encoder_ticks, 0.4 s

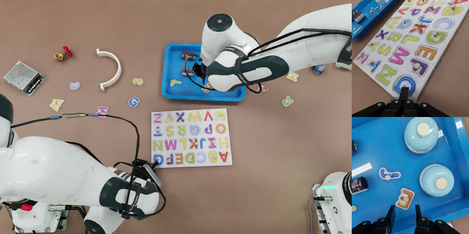R joints 41 28 6 -115 -6 143 74, 407 -73 66, 1 -1 -100, -37 -93 1, 35. L joints -105 17 10 -154 107 139 -139, 90 133 22, 62 -36 -70, -74 -57 -36, 0. Camera -110 23 1043, 35 3 -93, 1 -100 -3
2519,2367,2118,744,1983,3676,2889,35,853,2247,2158,295,3263,3626,468,0

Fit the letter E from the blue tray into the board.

2508,2389,2122,750,1994,3695,2880,35,854,2275,2154,305,3266,3632,458,0
